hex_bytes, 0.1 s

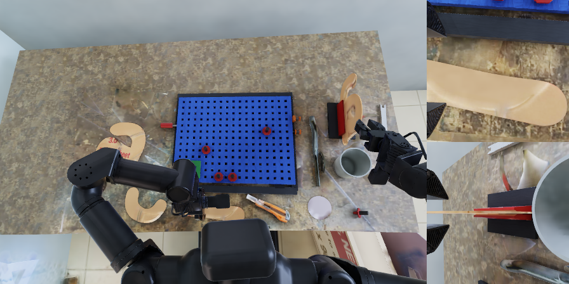R 462 912 325, 6 70 71, -100 0 8, 30. L -148 1076 52, 4 100 3, 4 2 -100, 77. Camera 1127, -9 95 28, 100 9 0

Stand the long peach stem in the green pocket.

800800800800800800B6E80E83F87D7E77EC84E3E1
